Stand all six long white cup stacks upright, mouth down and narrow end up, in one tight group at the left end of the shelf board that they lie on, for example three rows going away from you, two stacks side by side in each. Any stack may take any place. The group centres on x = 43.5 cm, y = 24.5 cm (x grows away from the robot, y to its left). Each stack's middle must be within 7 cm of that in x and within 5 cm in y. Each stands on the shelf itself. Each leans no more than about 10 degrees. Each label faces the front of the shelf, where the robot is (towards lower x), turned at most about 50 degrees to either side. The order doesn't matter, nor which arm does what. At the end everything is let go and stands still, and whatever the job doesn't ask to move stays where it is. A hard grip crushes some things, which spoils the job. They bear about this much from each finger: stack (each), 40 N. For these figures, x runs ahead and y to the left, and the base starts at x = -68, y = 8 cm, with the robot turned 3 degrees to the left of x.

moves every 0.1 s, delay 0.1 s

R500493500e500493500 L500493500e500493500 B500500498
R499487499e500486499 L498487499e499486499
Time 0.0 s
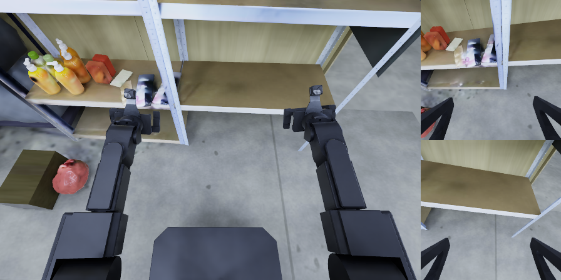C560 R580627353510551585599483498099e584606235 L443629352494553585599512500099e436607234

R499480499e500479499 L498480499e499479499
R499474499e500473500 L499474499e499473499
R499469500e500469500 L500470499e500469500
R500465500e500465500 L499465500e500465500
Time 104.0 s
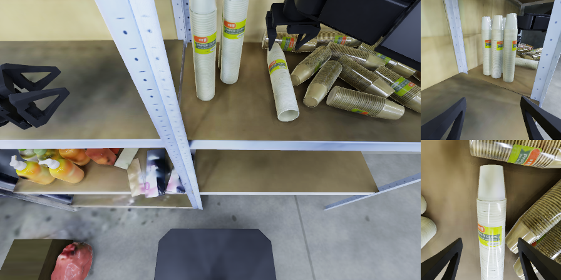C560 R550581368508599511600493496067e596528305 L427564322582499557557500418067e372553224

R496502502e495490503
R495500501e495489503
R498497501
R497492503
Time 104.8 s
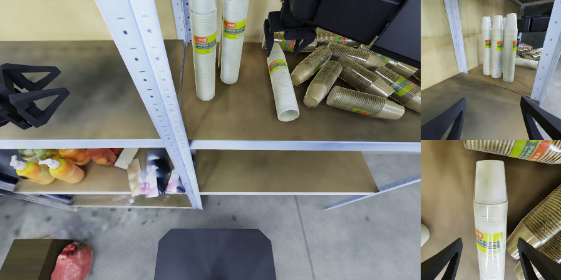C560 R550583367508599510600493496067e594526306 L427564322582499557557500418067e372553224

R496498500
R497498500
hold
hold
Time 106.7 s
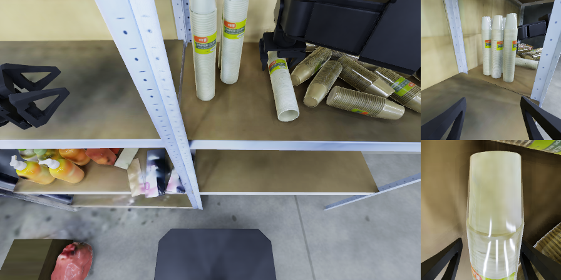C560 R550597369507599509600493497067e591527308 L427564322582499557557500418067e372553224

R501501499
R502501500
hold
hold
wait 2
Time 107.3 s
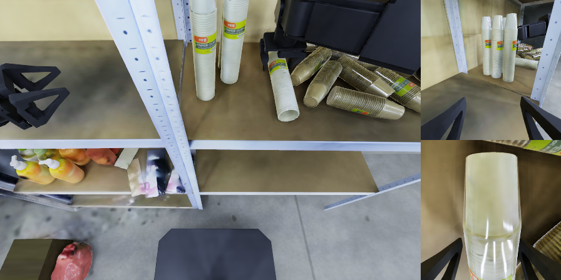C560 R550597369508599509600493496067e591527308 L427564322582499557557500418067e372553224

R500500499499500500492
R500500499500500500492
R499500500500500500485
R499499499500499500485
R499499499500500500485
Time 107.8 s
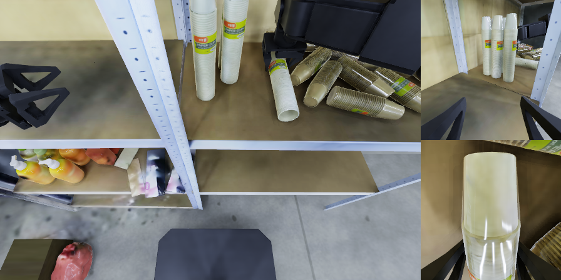C560 R550597369508599509600493496048e591527308 L427564322582499557557500418067e372553224

R499499499500500500492
R500500500500500500494
R499500500500500500495
R500499500500500500495
R499494500500499500505
R500488500
R497469498507498501500
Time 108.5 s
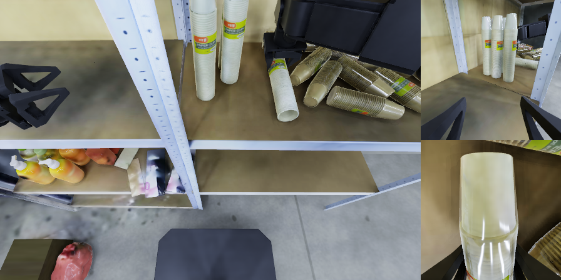C560 R550597368508599508600493496045e592526307 L427564322582499557557500418067e372553224

R494451498514496503500
R490448492521492506500
R487452489526490508500e537492481
R482462480526488508500e534503480
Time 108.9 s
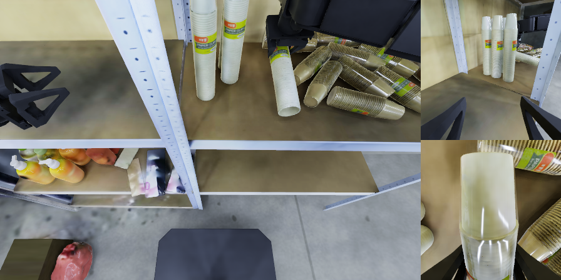C560 R547580367501594534600498502045e600523304 L427564322582499557557500418067e372553224

R479465477526488508500
R477468474526489509500
R480473471525490508500
R480471470526490508500
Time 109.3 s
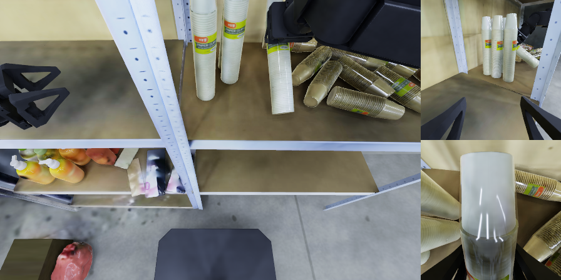C560 R539568362488576564599503514045e608526298 L427564322582499557557500418067e372553224

R480469470527490508500
R481473468526491508500
R482476467525491508500
R482480466525492508500
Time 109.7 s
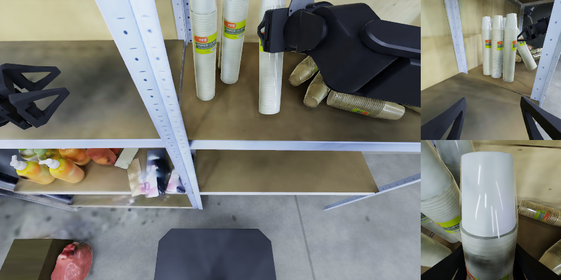C560 R530555351471538588595504530045e612537293 L427564322582499557557500418067e372553224

R484484466525493508500e501535487
R482493466522493507500e498538487
R481499469520493507500
R481498482517494506500
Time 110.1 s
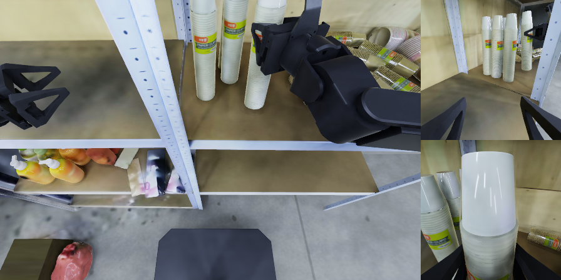C560 R524548340462499592592500538045e612549289 L427564322582499557557500418067e372553224

R483500493513496504500
R491501502508499502500
R496504507
R500502505
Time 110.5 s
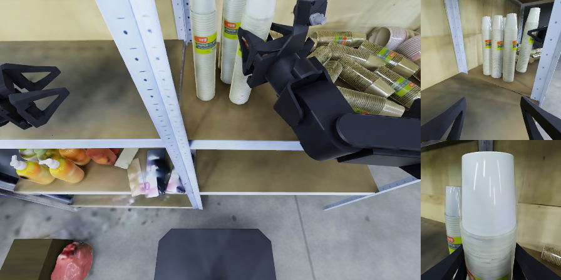C560 R518548338458486590591499542045e609555288 L427564322582499557557500418067e372553224

R500501503
hold
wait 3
R500500503
R498500504
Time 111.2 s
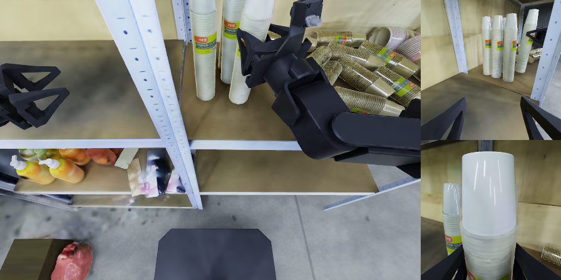C560 R518548339458486590591498542045e609555288 L427564322582499557557500418067e372553224

R495501512499500500500
R491502518
R491501523500500500500
R491502523
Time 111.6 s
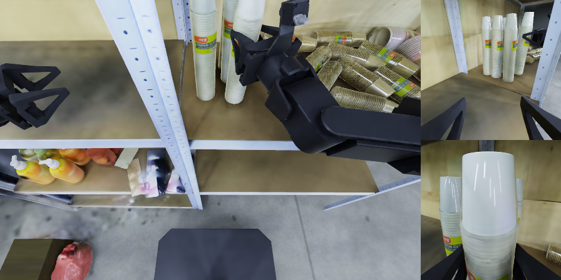C560 R514552343456489589590500545045e606556289 L427564322582499557557500418067e372553224

R496501518
R498500512
R500501506
R501503504
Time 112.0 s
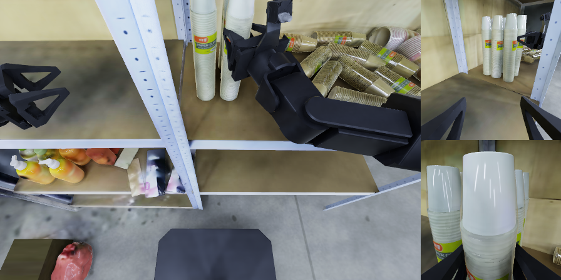C560 R512553348456488589590500544045e604557290 L427564322582499557557500418067e372553224

R502504503
R502503503
R502503503
R502503502
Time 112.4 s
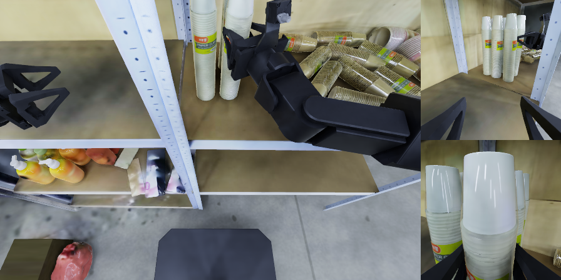C560 R512553348456487589590499544045e604557290 L427564322582499557557500418067e372553224

R502503502
R502503502
R502503502
R502503502
R502503501
R502502501
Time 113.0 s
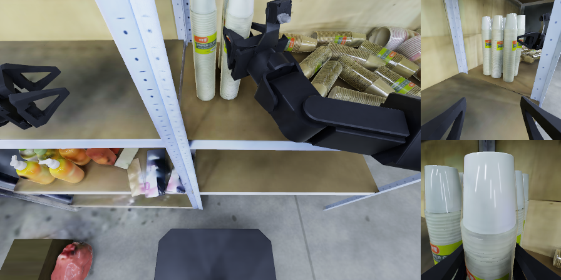C560 R512553348456487589590499544045e604557290 L427564322582499557557500418067e372553224

R501502501
R501502501
R501502501
hold
R501501500499500500524
R501502500500500500524
R500499499501500500516
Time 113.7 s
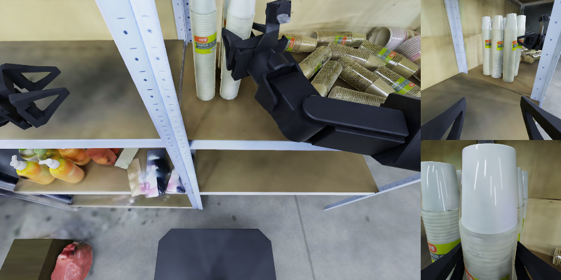C560 R513555349457489590590500543066e604558290 L427564322582499557557500418067e372553224

R499494498
R501492493
R504493488
R516496468
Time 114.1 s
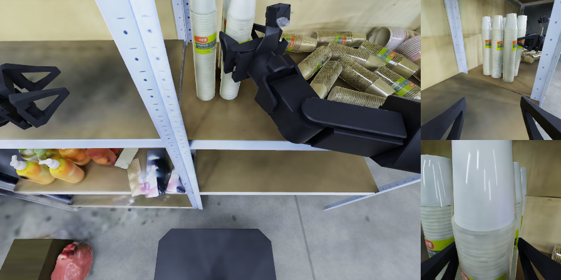C560 R513554348457487590590500543068e607558288 L427564322582499557557500418067e372553224

R528499451499498500500
R544509446495493498500
R554511451494489498500
R565508459494493497500e571463425
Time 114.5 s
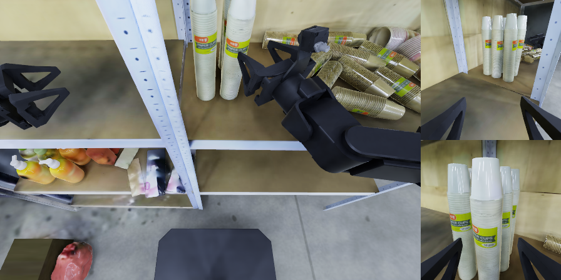C560 R527558330449493585586500551068e621553274 L427564322582499557557500418067e372553224

R564504462495496496500e558455426
R545501466496497498500
R535499474498499498500
R517497484
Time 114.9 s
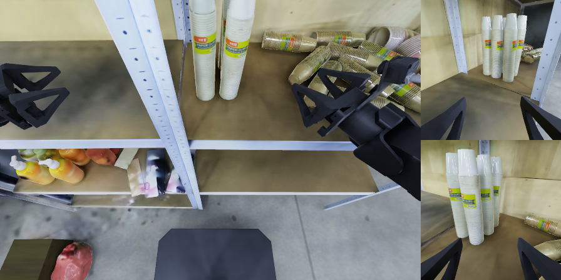C560 R547561318446500584584499554068e639540253 L427564322582499557557500418067e372553224

R508498489
R501496495
R499496496
R500496498
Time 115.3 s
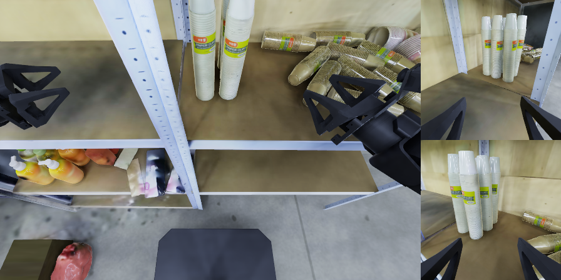C560 R550561315445500583583499555068e642535248 L427564322582499557557500418067e372553224

R500496498
R500496498
R500497498
R499498499
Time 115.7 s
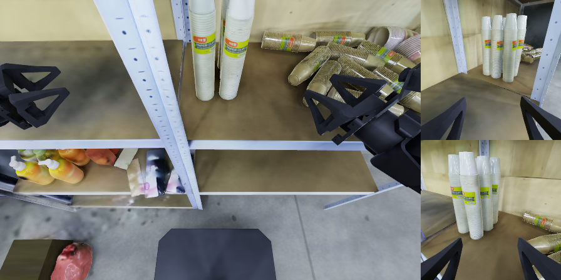C560 R550560315445500583583499555068e642535248 L427564322582499557557500418067e372553224

hold
hold
hold
hold
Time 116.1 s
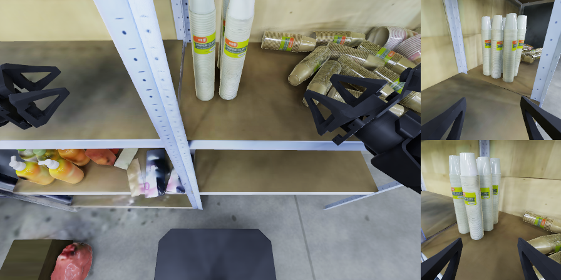C560 R550560315445500583583499555068e642535248 L427564322582499557557500418067e372553224

hold
hold
hold
hold
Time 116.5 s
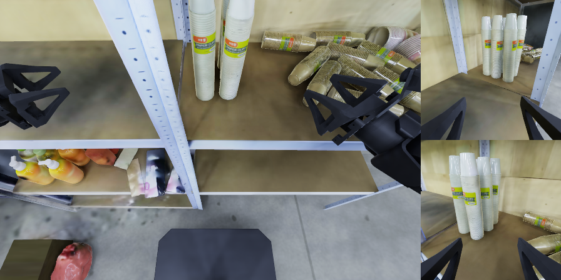C560 R550560315445500583583499555068e642535248 L427564322582499557557500418067e372553224

hold
hold
hold
hold
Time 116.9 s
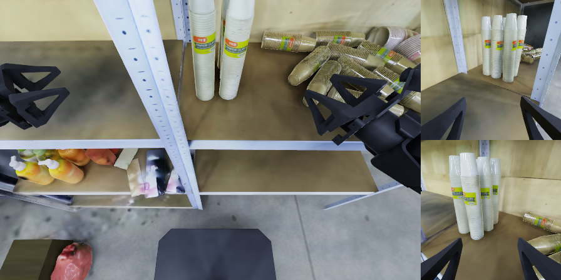C560 R550560315445500583583499555068e642535248 L427564322582499557557500418067e372553224

done
